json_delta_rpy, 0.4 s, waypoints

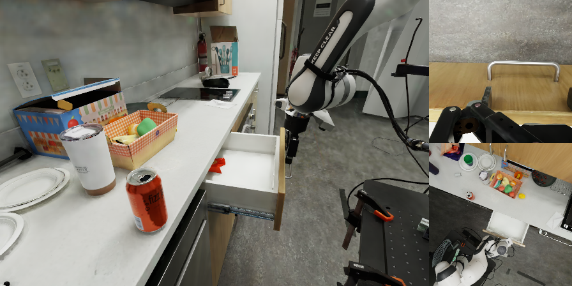R 442 -187 138, 7 1 -100, -29 96 -2, 88. Camera 294 497 543, 50 -73 -46, -84 -55 -4

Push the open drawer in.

{"arm": {"position": {"x": 91.7, "y": 24.0, "z": -6.6}, "rotation": {"roll": 0.8, "pitch": -4.4, "yaw": -0.4}}}
